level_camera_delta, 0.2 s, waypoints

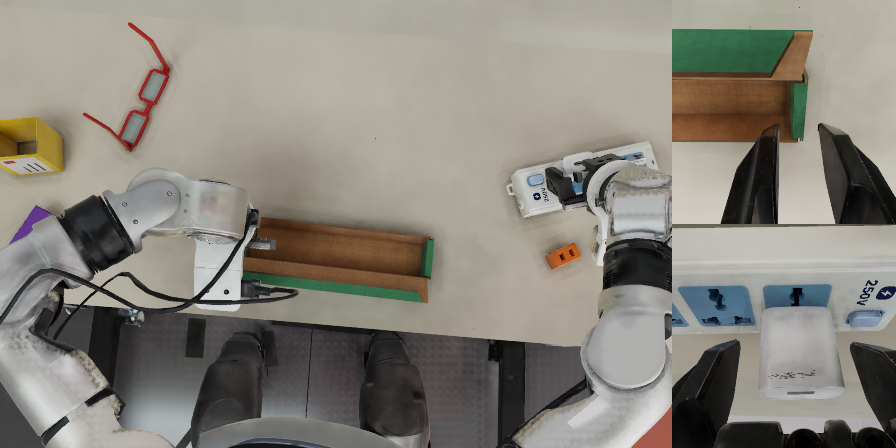R 289 792 226, -11 87 48, -97 0 -23, 62. L -117 782 139, 0 100 6, -99 -1 11, 21. Camera 852, 0 98 19, 100 0 0

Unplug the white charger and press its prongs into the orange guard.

R500500500500500500496 L500500500500500500501
